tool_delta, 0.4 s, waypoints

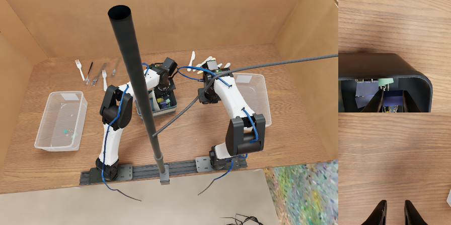R 164 801 474, -1 99 16, 100 0 10, 19. L -31 870 577, 11 96 26, 94 -19 28, 20. Camera 965, -2 89 46, 100 2 0

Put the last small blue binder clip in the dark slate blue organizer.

R500500500500500500501 L487483536507496502496
